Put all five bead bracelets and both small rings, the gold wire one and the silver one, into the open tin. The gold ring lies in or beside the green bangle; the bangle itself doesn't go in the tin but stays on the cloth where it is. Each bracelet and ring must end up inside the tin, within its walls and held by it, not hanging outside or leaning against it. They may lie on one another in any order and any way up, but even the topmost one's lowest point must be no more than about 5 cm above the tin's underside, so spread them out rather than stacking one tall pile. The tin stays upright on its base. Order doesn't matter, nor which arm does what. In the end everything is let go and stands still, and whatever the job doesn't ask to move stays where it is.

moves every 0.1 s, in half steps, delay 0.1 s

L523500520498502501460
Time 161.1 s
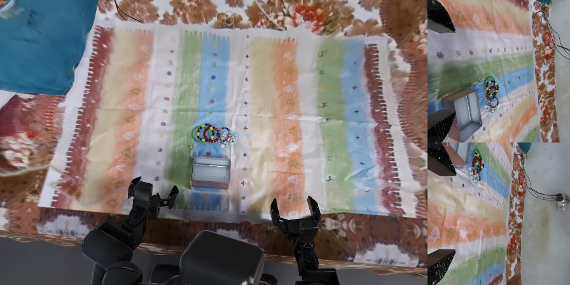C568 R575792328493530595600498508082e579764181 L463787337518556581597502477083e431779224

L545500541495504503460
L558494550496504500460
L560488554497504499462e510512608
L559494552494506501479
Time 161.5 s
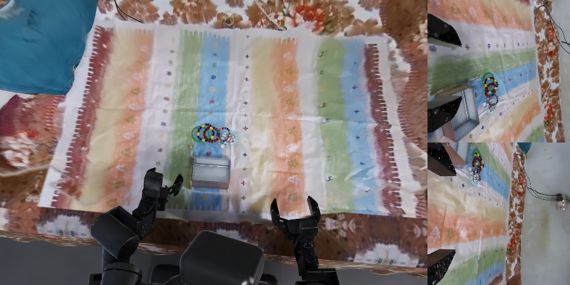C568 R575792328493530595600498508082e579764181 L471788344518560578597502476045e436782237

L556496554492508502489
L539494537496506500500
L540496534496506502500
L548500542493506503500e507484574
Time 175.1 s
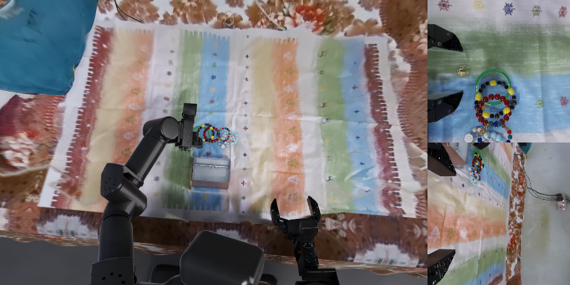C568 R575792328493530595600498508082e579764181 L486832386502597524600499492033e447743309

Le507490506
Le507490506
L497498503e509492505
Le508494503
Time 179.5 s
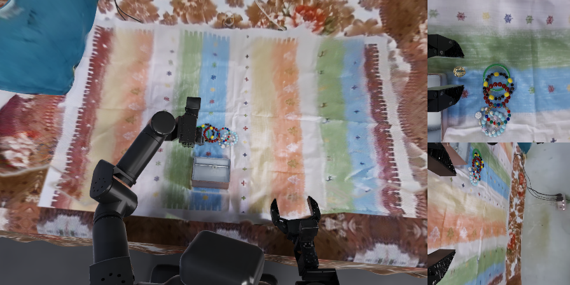C568 R575792328493530595600498508082e579764181 L489814381501597524600500492015e440743308

L546498448
L544502447501504497490
L543508445
L546512442502504499490e487518486
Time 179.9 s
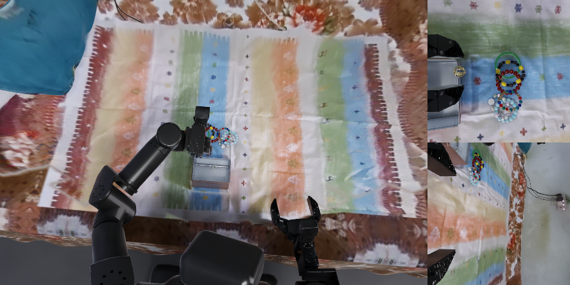C568 R575792328493530595600498508082e579764181 L499814370502597524600500490015e438749304

L536534455e491510489
L524554467501504502490
L516560473
L515538480500502500490
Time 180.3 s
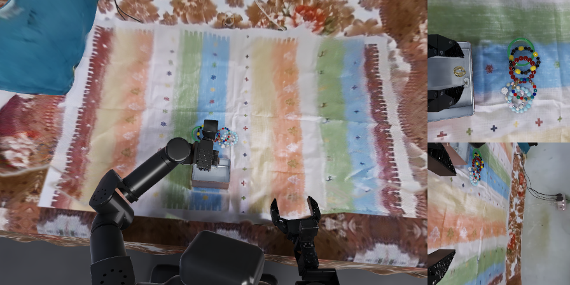C568 R575792328493530595600498508082e579764181 L504821363503597525599500489015e437752301

L507532492
L503532501
L499534498e501498502
L501528497e499496503
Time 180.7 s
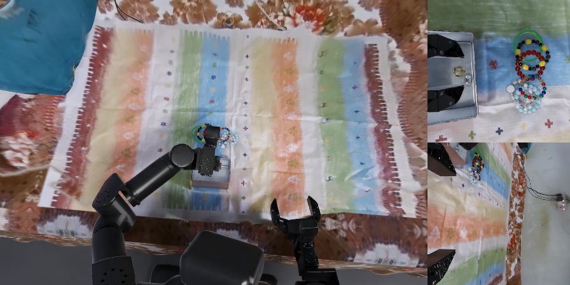C568 R575792328493530595600498508082e579764181 L506828361504597525599499488015e438755300

L496522502501502502490
L497516503
L499514503
L501514502
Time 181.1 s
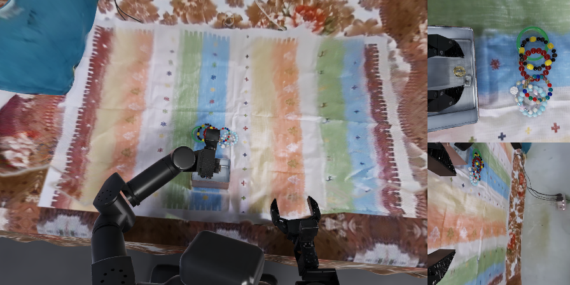C568 R575792328493530595600498508082e579764181 L506832361503597525599500487015e438754300

L500516500
L499516498
L502510499
hold
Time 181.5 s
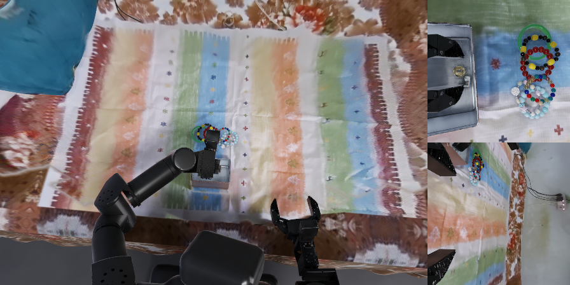C568 R575792328493530595600498508082e579764181 L506835361503597525599500487015e439755300

hold
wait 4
L500500500500500500514
L500498500500500500510
L500498500500500500508
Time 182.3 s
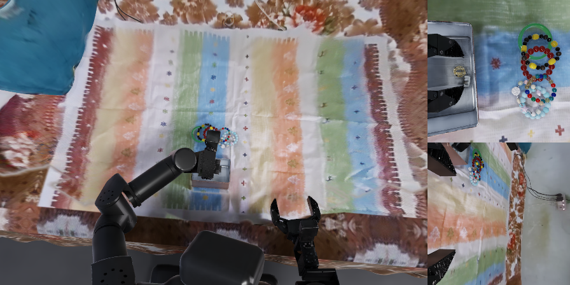C568 R575792328493530595600498508082e579764181 L506835361503597525599500487018e439755300

hold
hold
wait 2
L500462500503514503500
L500426500507526506500
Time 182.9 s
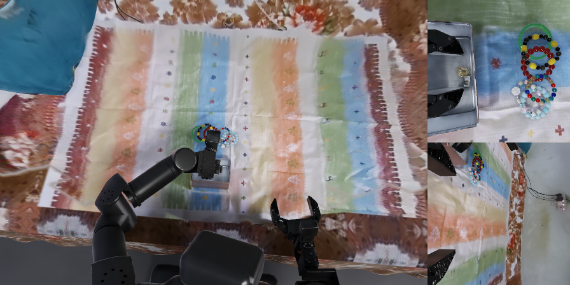C568 R575792328493530595600498508082e579764181 L506834361503597525599501485023e439754300

L501418517508532507500
L498428525508534507500
L495456546508534507500
L494480562508534507500
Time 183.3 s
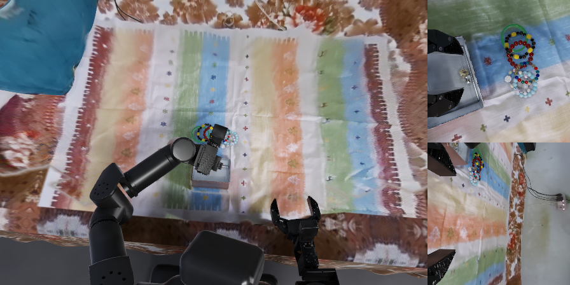C568 R575792328493530595600498508082e579764181 L506820364505596529593506463023e438746305

L487492572509532511500
L490494573509532511500
L490506573507530510500
L489514567507528510500
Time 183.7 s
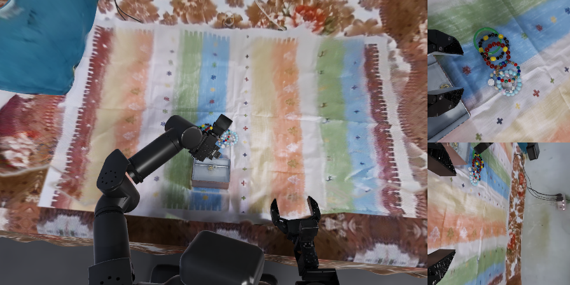C568 R575792328493530595600498508082e579764181 L506819378509594532580513442024e445737311

L489514547506520508500
L491520533505510506500
L492524526502506504500
L494524520502506504500
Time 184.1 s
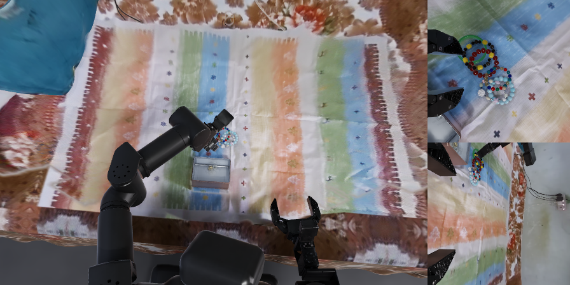C568 R575792328493530595600498508082e579764181 L505823387509594534572517433024e451732314

L494518520
L498516514
L497512512501502502500
L496512511
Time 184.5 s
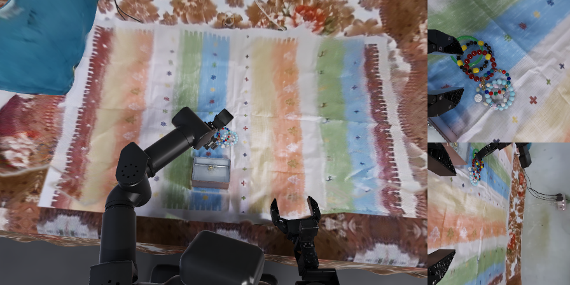C568 R575792328493530595600498508082e579764181 L504826390509593535570519431024e455732314

L496512511501504502500
L496512511
L496508511
L498504505
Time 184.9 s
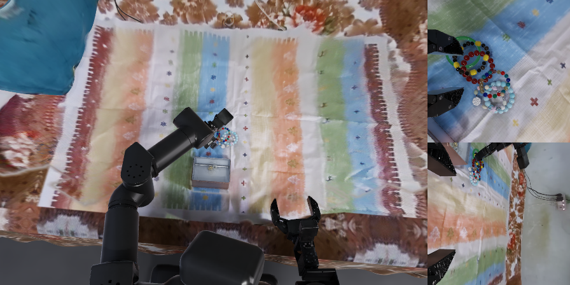C568 R575792328493530595600498508082e579764181 L504829392509593535568519430024e457732314

hold
hold
hold
L498510501500500500494
L498516501500500500494
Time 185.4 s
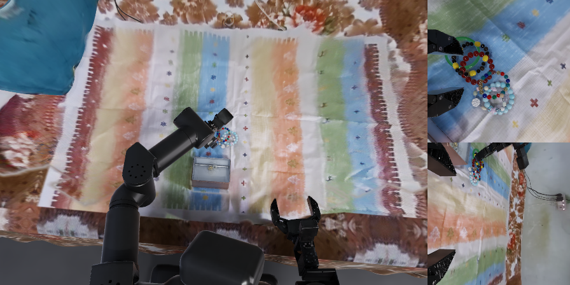C568 R575792328493530595600498508082e579764181 L504829392509593535568520430023e458732314

L498520496500500500495
L500516496
L500514496
L499516498
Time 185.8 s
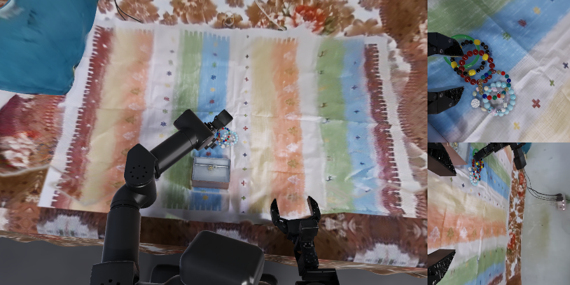C568 R575792328493530595600498508082e579764181 L504832392509593535568520430018e459733313

L499518498
L498514496
L498506496
hold
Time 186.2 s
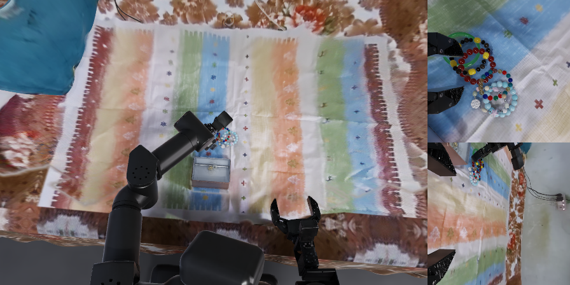C568 R575792328493530595600498508082e579764181 L504834392509593535568520430018e460734313

hold
hold
L499502498498500501482
L499502498498500501482
L500500500500500500488
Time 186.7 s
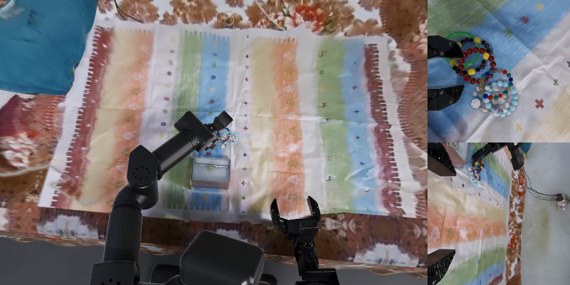C568 R575792328493530595600498508082e579764181 L504834392509593535568519430010e460734313

L500500500500500500494
L500500500500500500494
L500500500500500500494
L501476497
L500450496
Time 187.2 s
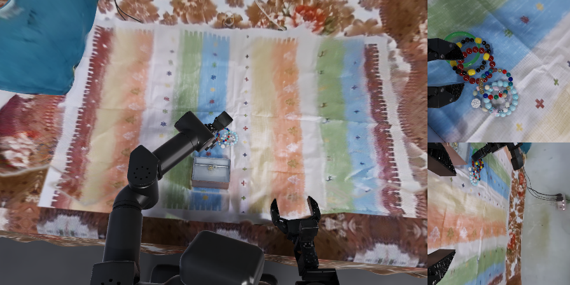C568 R575792328493530595600498508082e579764181 L504834392509593535568520430007e459734313

L504426494502490499494
L504418489502478499494
L510416480498474496494
L510416478498472496494
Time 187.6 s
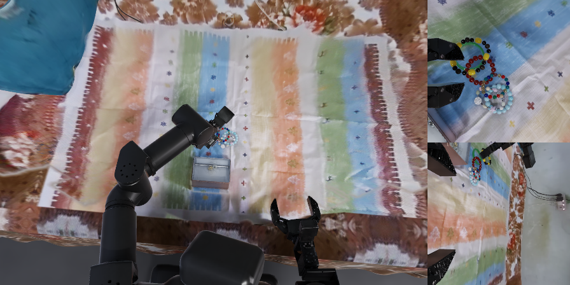C568 R575792328493530595600498508082e579764181 L503820389504593536575521437007e455730314

L509452485498484496494
L509488491498496496494
L500504496
hold
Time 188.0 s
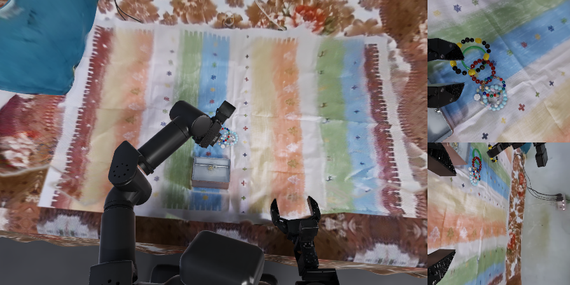C568 R575792328493530595600498508082e579764181 L504812387501593536581520445007e453730314

hold
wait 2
L504500470497490497494
L508500441494482496494
L513504428493480494494
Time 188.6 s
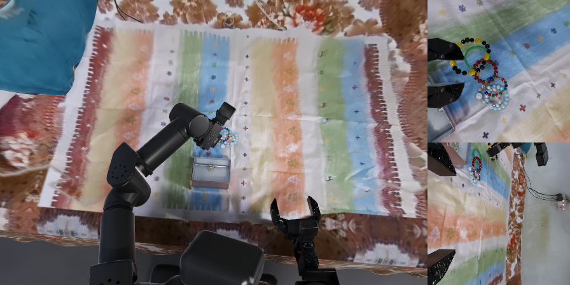C568 R575792328493530595600498508082e579764181 L504811384499593536584520449007e451733313

L514504430493476494494
L514504425490472493494
L512506440491478495494
L512506440491478495494e469518486
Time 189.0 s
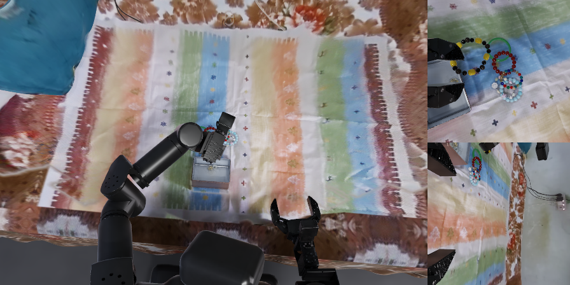C568 R575792328493530595600498508082e579764181 L506811370496595531592515464007e446743309

L509502434491472495494e465516485
L504504447495480498494
L508524450494480496494
L507538448491474495494
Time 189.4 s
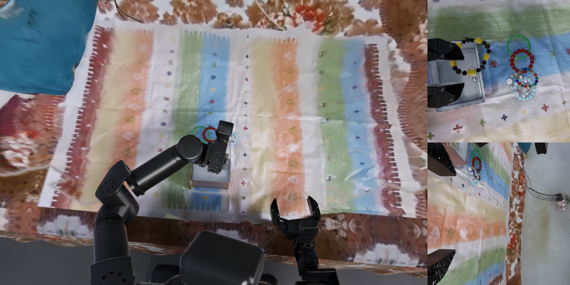C568 R575792328493530595600498508082e579764181 L508812359494597525597511480007e441747306

L503538454492478497494
L499538478496488500494
L499538494498494501494e496490506
L497538499498494501494e496482511
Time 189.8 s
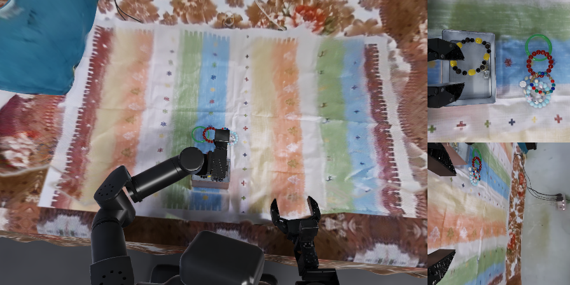C568 R575792328493530595600498508082e579764181 L510819352494598520599508493007e439750303

L495526503
L495520503500496500494
L499518503
L498518501e501484511
